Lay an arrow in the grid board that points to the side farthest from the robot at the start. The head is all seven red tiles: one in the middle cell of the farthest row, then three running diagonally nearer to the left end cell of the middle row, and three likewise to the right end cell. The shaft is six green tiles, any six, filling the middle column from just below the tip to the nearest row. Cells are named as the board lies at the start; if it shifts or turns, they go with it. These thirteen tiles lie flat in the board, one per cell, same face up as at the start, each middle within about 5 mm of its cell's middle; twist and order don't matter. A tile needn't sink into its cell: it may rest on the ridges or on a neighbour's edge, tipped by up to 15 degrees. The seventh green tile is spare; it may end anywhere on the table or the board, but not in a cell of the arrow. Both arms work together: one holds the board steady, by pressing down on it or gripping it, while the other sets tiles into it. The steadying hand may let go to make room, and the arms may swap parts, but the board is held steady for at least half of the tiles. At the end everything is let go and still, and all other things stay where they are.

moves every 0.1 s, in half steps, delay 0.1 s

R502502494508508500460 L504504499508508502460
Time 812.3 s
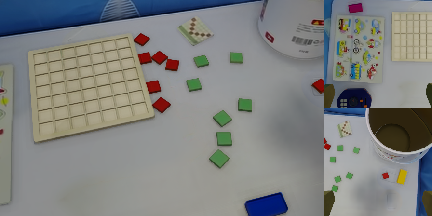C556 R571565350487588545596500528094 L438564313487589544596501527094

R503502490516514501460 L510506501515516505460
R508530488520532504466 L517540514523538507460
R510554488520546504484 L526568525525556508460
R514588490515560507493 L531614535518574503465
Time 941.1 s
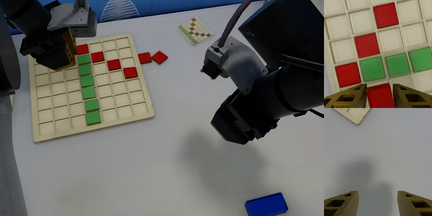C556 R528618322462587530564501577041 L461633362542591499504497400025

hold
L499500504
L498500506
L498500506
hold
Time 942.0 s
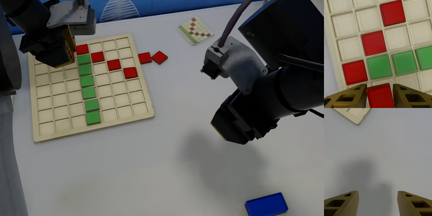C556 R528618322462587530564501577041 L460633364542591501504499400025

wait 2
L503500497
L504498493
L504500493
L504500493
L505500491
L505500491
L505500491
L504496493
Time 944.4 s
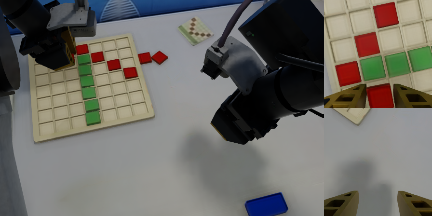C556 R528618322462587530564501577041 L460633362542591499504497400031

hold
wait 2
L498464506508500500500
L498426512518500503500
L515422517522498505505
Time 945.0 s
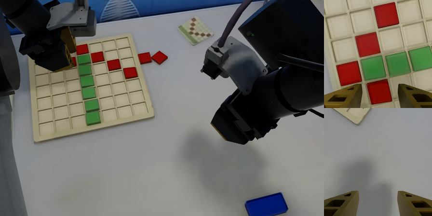C556 R528618322462587530564501577041 L460631363542591501504499400036

L533434521521494507505
L571468516511486505500
L608498509499482504500
L628508505492478504500
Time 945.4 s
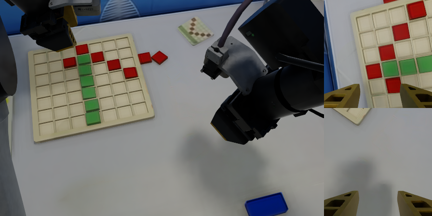C556 R528618322462587530564501577041 L466621367538591515507513401040

L626504506492472504500
L610520505488470505500
L597542503484468505500
L569552501481474507500
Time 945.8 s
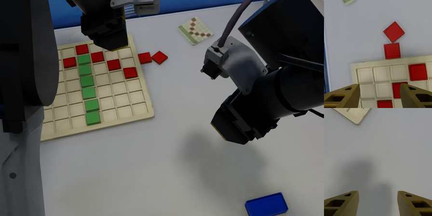C556 R528618322462587530564501577041 L488623369535592517515512402040

L547560498479478506500
L519570493479484506500
L505572491479488506500
L500556494486494506500
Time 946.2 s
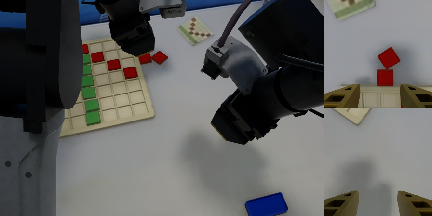C556 R528618322462587530564501577041 L495627368532594513524506403040

L501546496488498505500
L503540497491500503500
L505538497491500503500
L505536497491500503500
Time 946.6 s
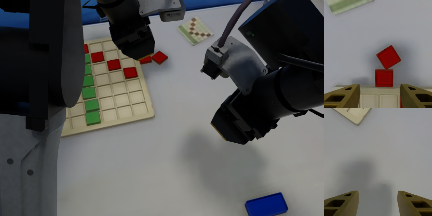C556 R528618322462587530564501577041 L495629368531594512525504403040

L505536497491500503500
L504528499495500503500
L503508505
L502494507
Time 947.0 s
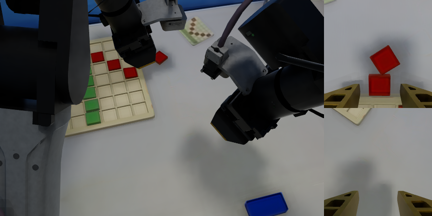C556 R528618322462587530564501577041 L495634367529595508525500403040

L500494506
L501494504
L501496503
L501496503
L501496503
L501496503
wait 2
L500506500498500499500
L501514498496500501500
L501520496
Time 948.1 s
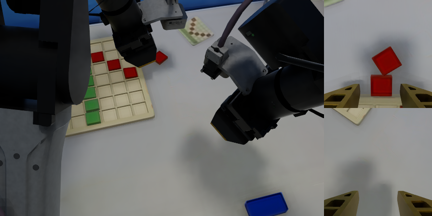C556 R528618322462587530564501577041 L496633367529595509525501403040

L500530492491500501500
L500532492491500501500
L499528491491500501500
L498518493494500500500
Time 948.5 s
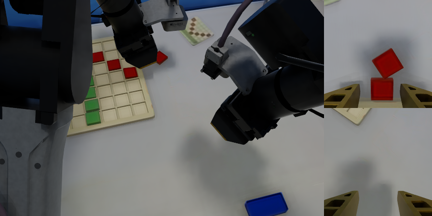C556 R528618322462587530564501577041 L496635367529595508525500403040

L499512496
L500512494
L500512494
L498512493
L500510494
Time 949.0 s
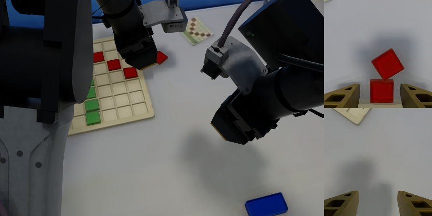C556 R528618322462587530564501577041 L496636367529595507525499403040

L499506497
hold
hold
L501502498500500500460
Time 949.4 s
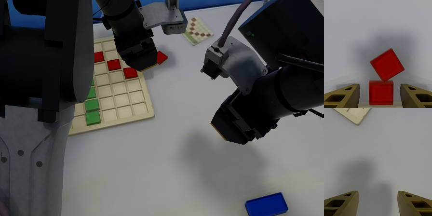C556 R528618322462587530564501577041 L496637367529595506525499403040

L500502500500500500460
L499502497498500499478
L499502497498500499478
L500502500500500500478
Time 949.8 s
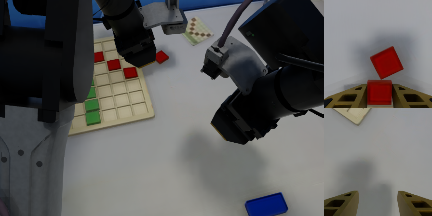C556 R528618322462587530564501577041 L496637367529595506525499403023

L501458509511500499490
L503414518521500498490
L481398513526500498490
L460382508528500496490
L416398486523502499490
L375434469516502503490
L353466454507504504490
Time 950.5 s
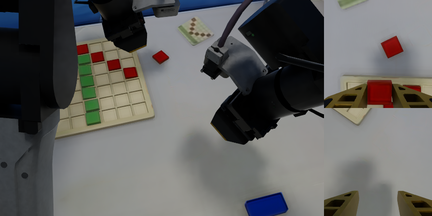C556 R528618322462587530564501577041 L489625368530594515526508404023

L354478450505506506490
L373488450503510503490
L387494454504512501490
L420504460500512500490
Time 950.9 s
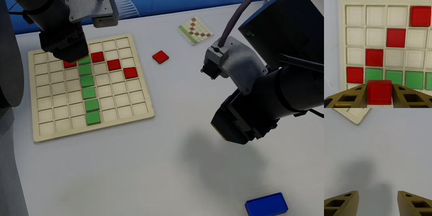C556 R528618322462587530564501577041 L464627361527595514529506404023

L446514466497512497490
L477522472495510496490
L497532476493508496490
L506528481493506496490
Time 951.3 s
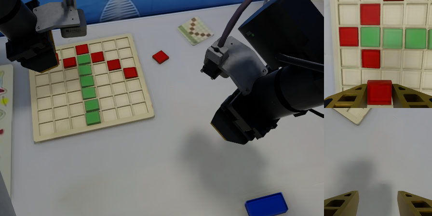C556 R528618322462587530564501577041 L453628358527596512527505404023

L506520481493504496490
L505510485497504495490
L504506489
L506506487
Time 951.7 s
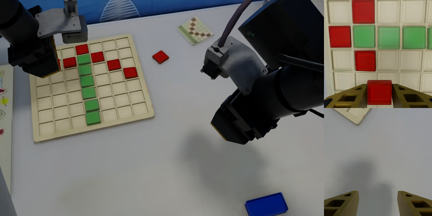C556 R528618322462587530564501577041 L454631357527596510526503403023

L506506487
L505502489
L502498494
L501496498
